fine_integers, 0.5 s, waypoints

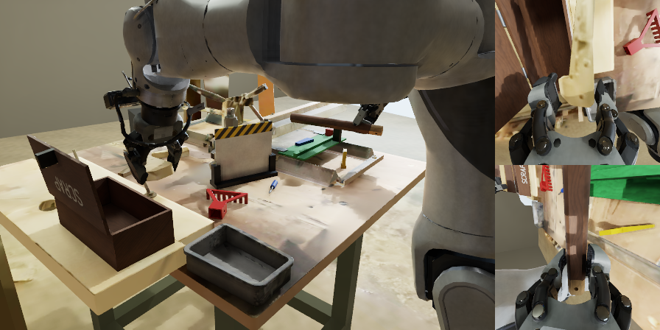R 336 -199 133, 17 78 -61, 20 -63 -75, 32. L 384 461 177, 35 -5 -94, -13 -99 0, 56. Camera -155 789 427, 64 -67 -37, -73 -69 0
33562,-19941,13307,-22363,-1329,-2942,3223,38369,46110,17709,30587,-2005,5574,5570

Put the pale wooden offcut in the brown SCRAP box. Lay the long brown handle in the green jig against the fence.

34124,-18671,13437,-21530,446,-3383,0,39540,51683,17102,31058,499,5205,1486
